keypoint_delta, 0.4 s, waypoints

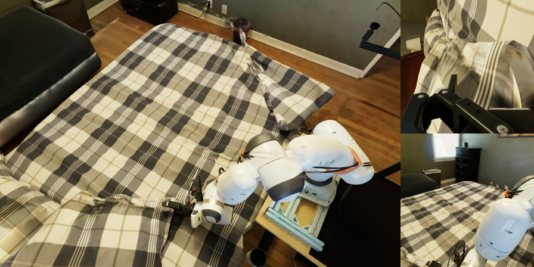R -176 1128 231, -94 26 19, 26 96 -4, 87. Camera 1203, 0 86 51, 100 0 0

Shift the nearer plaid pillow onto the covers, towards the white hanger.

R555484476501494502501503501
